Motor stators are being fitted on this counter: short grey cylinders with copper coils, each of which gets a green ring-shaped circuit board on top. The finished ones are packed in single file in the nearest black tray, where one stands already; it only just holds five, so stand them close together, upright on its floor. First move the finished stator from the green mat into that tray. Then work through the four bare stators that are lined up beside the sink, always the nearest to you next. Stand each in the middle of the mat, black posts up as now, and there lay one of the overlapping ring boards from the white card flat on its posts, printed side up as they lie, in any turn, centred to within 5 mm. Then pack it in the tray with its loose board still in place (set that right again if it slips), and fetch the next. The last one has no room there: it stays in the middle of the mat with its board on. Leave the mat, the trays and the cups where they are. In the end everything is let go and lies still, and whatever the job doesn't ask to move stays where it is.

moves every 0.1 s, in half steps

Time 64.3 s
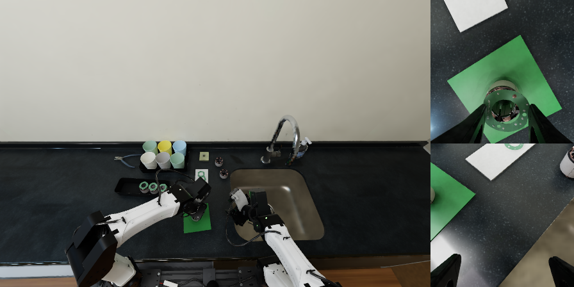C549 R524697323449572547568500573074 L486697319513597522588499453038

L485544481491500508490
L485540481489500509490
L484538479489500509490
L485536481489500509490
L485536481489500509490
L485536481489500509490
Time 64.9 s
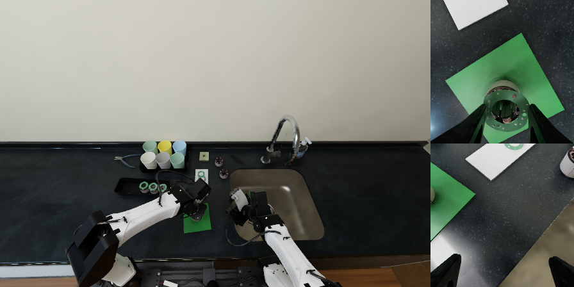C549 R524697323449572547568500573074 L486699319512597521588499453038

L488530484491500508490
L493518488493500504490
L496508493
L498504497
hold
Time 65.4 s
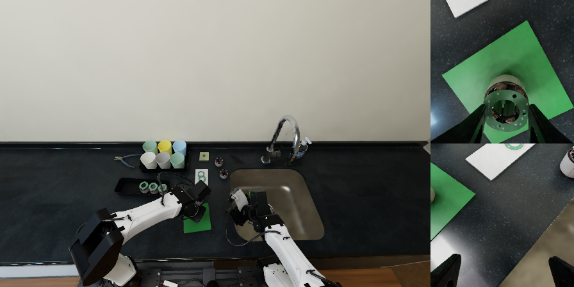C549 R524697323449572547568500573074 L484702317510598518588500453038

hold
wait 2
L499500498500500500530
L497500499500500500530
L499500498500500500518
hold
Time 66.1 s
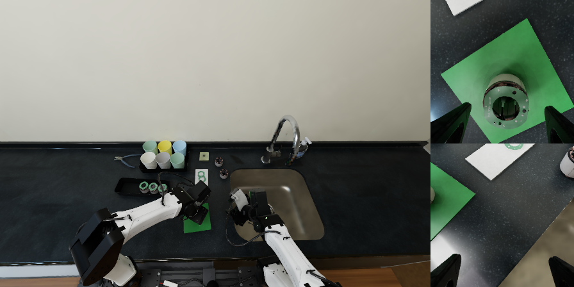C549 R524697323449572547568500573074 L484702317510598518588500453067

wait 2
L500508500
L500516500
L501526502
L503530505
L502532503
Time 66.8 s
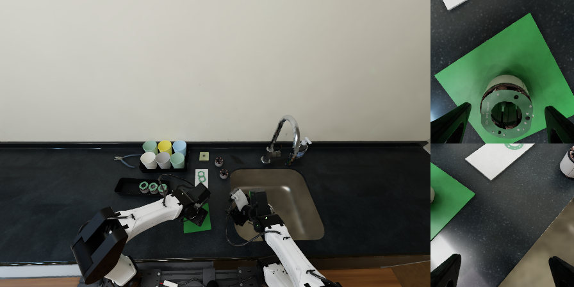C549 R524697323449572547568500573074 L484707317509598518588500453068

L502528503
L502518503502500499492
L503512505502500499492
L509492511505500497461
L513478515508500493465
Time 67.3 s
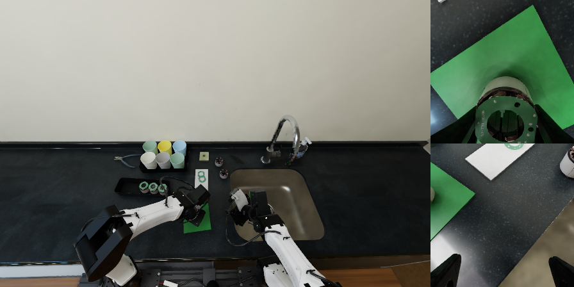C549 R524697323449572547568500573074 L484709316509598517588500453045

L513478515508500493481
L513478515508500493480
L513478515508500493480
L513478515508500493490
L514466517510500490490
L514454517512500489490
L515430519510502485490
L514414520506504483490
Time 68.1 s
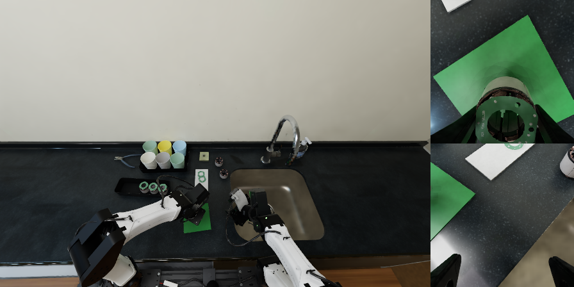C549 R524697323449572547568500573074 L484706317512597520588499453045

R497476518507500500500 L486392531507520484490
R495452535515500503500 L460378539511534487490
R493448548515500503500 L442404543514542492490
R491448561515500503500 L442436543516544496490
R491456565513500502500 L440466537511546498490
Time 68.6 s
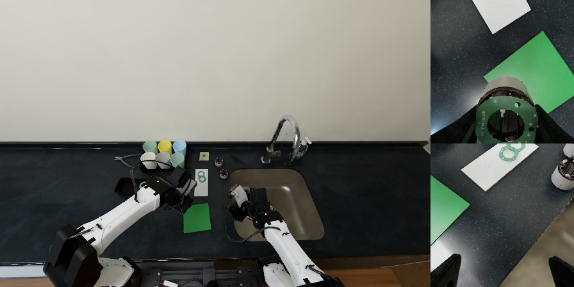C549 R523694327449570550568498573074 L472689324519596520581496442045

R494464550510500501500 L460480523507538500490
R492468555510498501500 L460480527511540498490
R491470565511498503500 L453480531510540497490
R490472575511500503500 L436480537511540498490
R489472557508498502500 L459480528511536498490
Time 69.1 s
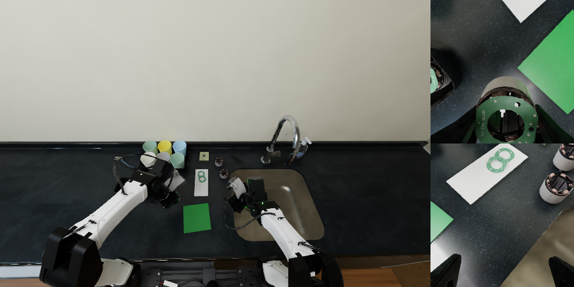C549 R523693336449570550569497573074 L458688329521596519570499429045

R488470560508498502500 L461482529511538498490
R489470569509498504500 L453486531506540499490
R486472577509498504500 L437488539507540500490
R488474560506498503500 L457494534506534499490
R488472560509498504500 L458494531506536499490
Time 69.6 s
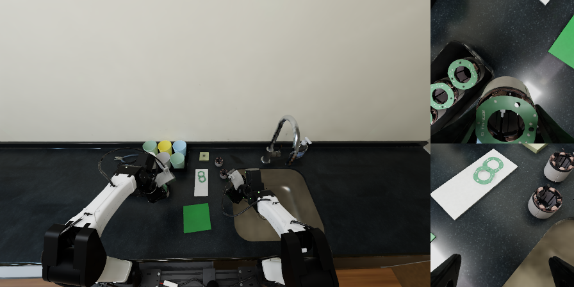C549 R522693345450570550569497573074 L446687334521596518559502419045

R488472567509498504500 L452492532504538500490
R486474577507498505500 L437492539504540500490
R487474563507498505500 L456494532506534499490
R487474563509498504500 L457496534508536498490
R485474566509498504500 L450494533506538499490
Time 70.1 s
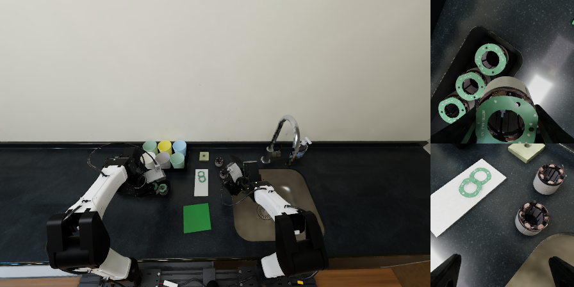C549 R521693355450570551569497572074 L432687339522596515543504410045

R485474578507498505500 L433494541506540499490
R486476561506498503500 L453496531506532499490
R488476560506498503500 L453496531506534499490
R488478560506498503500 L449496532503536498490
R489480569506498503500 L432498542504538500490
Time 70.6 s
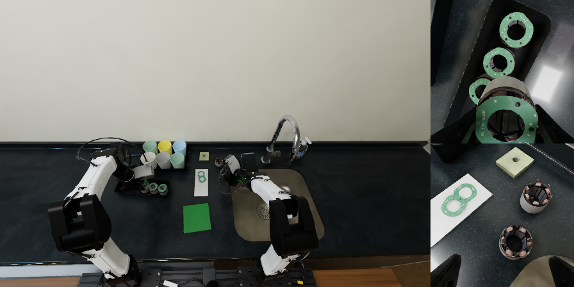C549 R519692366450569552569496572074 L418687345522597511527505404045

R490482552505498504500 L452500532505532497490
R490482547505496504500 L452500530505534497490
R490482547505496504500 L445498529503534498490
R488482551505496504500 L433500536504534500490
R489488545 L440506532504532500490
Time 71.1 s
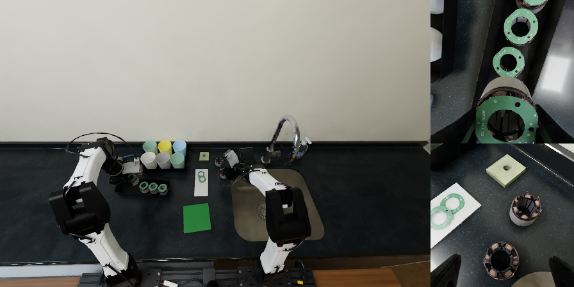C549 R519692373449569552569496572074 L406686350523597509512506401045

R489492541 L450510526502532499490
R492506526499498503500 L474524515497526499490
R493516516497498502500 L491534508496518500490
R493518511 L504536502491514501490
R493512511499498503500 L507530500493510500490
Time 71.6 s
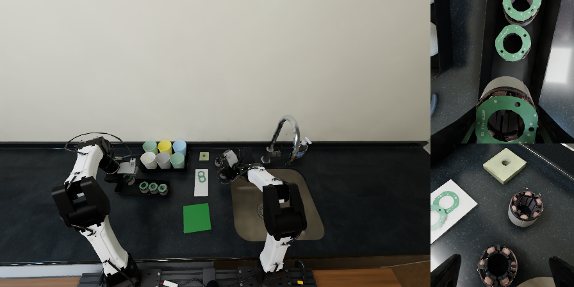C549 R518696375450571550569498573074 L400690352522598504499504400045

R494510510499498503500 L507532500492506498490
R493512508 L507530500494506497490
R494516506498498504500 L511532498494506497490
R493518504 L512534497491506496490
R494522501497498502500 L514536497491506496490
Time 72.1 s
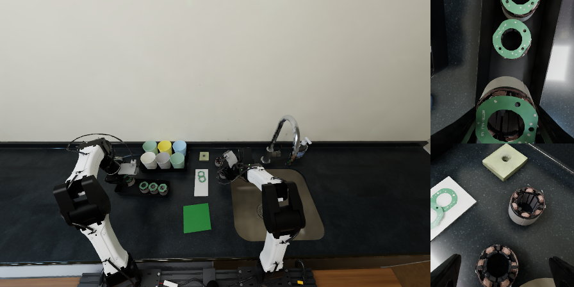C549 R518698375450571549569499573074 L399692352521598502498502400045

R496522500 L516538496490506494490
R495520499 L515532494491504496490
R495516499 L513526495493504495490
R496514500 L513524495493504495490
R496512500 L514524497493504495490
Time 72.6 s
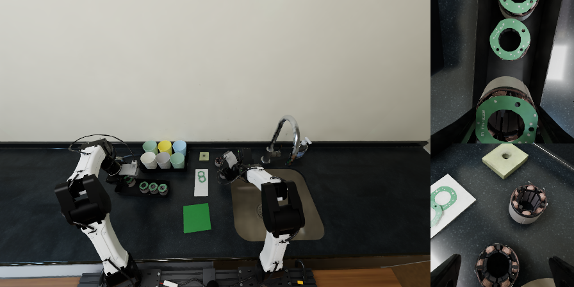C549 R518699375450572549569499573074 L399694352521598500498501400045

R496512500 L514522497494504494490
R496512500 L512518497495504496490
R495510499 L510510497
R495506499 L506504499
hold
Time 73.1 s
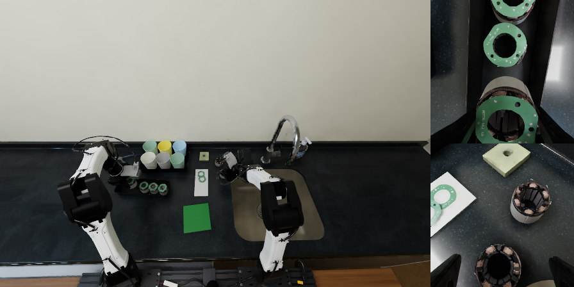C549 R518701375449572548568500573074 L401696351522597497496498400045

hold
hold
hold
hold
hold
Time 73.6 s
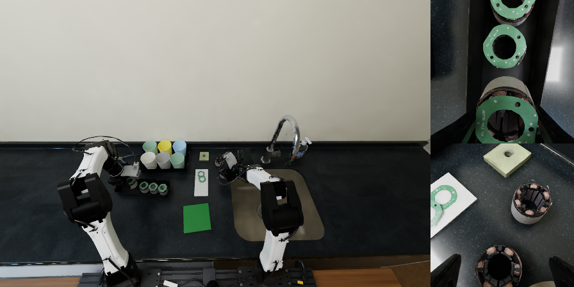C549 R518701375449571548568500573074 L401696351523597497496498400045

hold
R501510502 L499510503
R501520502 L499520503
R500536500 L500534500
R502546499 L502544499
R502546499 L502546499
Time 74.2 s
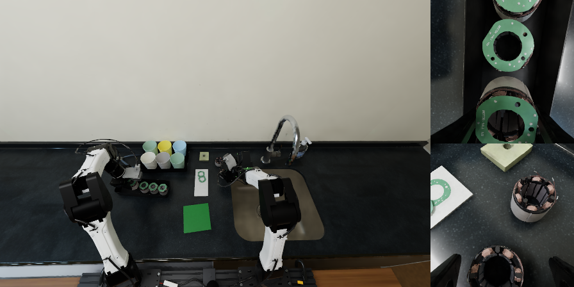C549 R518706376449571548568500573074 L401702352523597498496499400045

R501542497 L502544499
R501530497 L501534497
R501524497 L501528497
R502512499 L500520500
R500506500 L500516500
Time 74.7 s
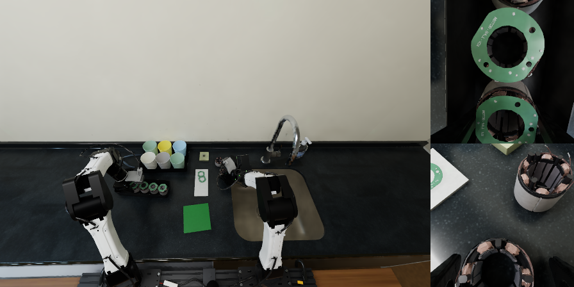C549 R518712375449571548568500573074 L401709352523597498496499400045

L500510500
L502508499
R501500502498500501489 L502506499
R501500502498500501489 L501506497
R501498502500500500494 L501506497
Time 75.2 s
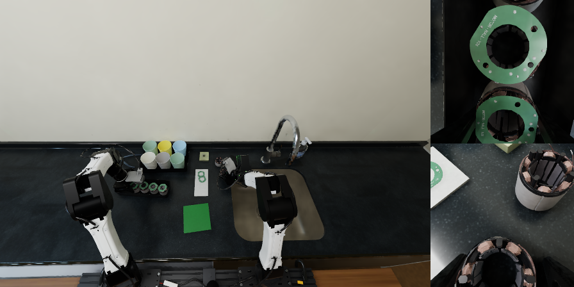C549 R518713375448572547568501573064 L401710352523597498496499400045

R501496502 L501506497
R501496502 L501506497
R501496502 L501506497
R501478509504500500463 L501506497500500500514
R500460516510500501463 L501506497498500501509
R498458517510500501482 L499504498498500501506
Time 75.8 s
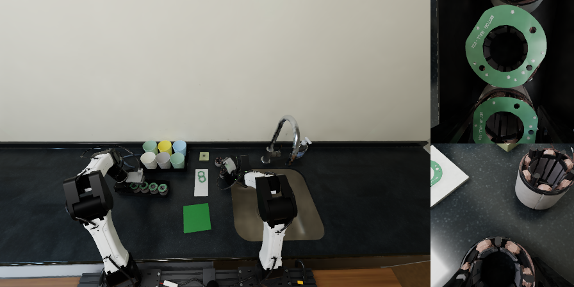C549 R518713375449572547568501573045 L401711352523597498496499400056

R498460517510500501482
R498460517510500501482 L496476505505498504500
R498460517510500501490 L494454510512498505500
R498442520513500502490 L493434511517498509500
R499424522517500502490 L493416511522500510500
R488402519521500500490 L501384513525500511500
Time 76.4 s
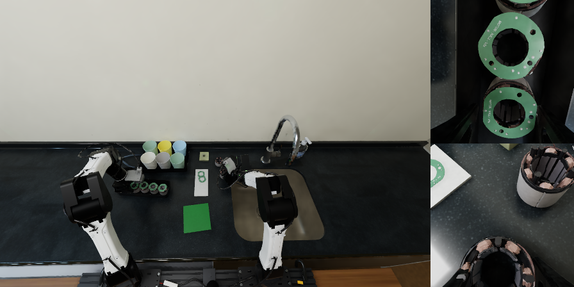C549 R518712374449573546568502573045 L401705353521598503496504400054

R478382517524500498490 L511366512524498509500
R474388492524500498490 L534386515518490503500
R468404468523500500490 L547408526521480500500
R470430448517500502490 L551430521516474496500
R472464431510502501490 L551450512512466493500
